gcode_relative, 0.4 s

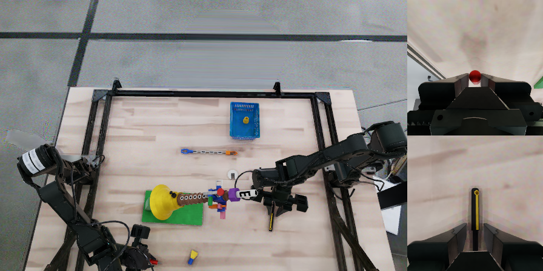R -122 -216 19, -52 10 -85, 21 98 -1, 23. L -282 193 37, -13 -63 -76, 98 -19 -1, 16. Camera -296 25 1045, 42 0 -91, 1 -100 0

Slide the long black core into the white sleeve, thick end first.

T1 G91 G1 X-4.1 Y1.1 Z-5.7
T2 G91 G1 X0.0 Y0.0 Z0.0 A0.0 B0.0 C0.0 S0.0
